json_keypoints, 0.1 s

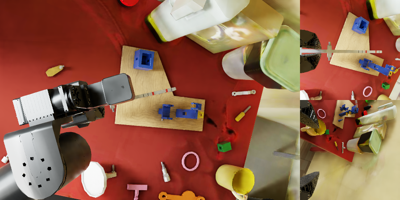R 273 -443 312, 75 31 -59, 39 -92 2, 92. L 415 172 117, 16 -52 -84, -86 -48 14, 8. Camera 366 336 868, 12 -35 -93, 28 -89 37
{"right": {"points": [183.4, -479.8, 382.3, 251.0, -391.2, 310.7, 295.3, -494.5, 312.8]}, "left": {"points": [396.5, 235.0, 217.8, 403.3, 165.6, 119.2, 427.4, 179.1, 115.3]}}

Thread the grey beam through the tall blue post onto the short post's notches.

{"left": {"points": [399.1, 214.4, 224.2, 394.2, 150.5, 122.2, 412.7, 157.4, 118.9]}}
